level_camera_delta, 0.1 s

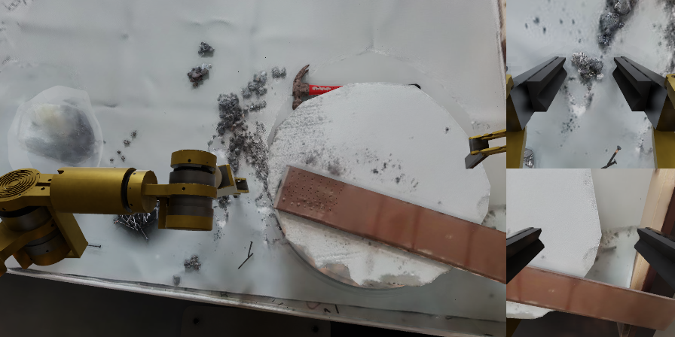R 416 731 284, -1 100 0, 100 1 -7, 91. L -122 876 281, -3 98 18, 97 -1 22, 52. Camera 896, -5 93 37, 100 6 0

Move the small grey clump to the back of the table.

R500500500 L499504498500500500501
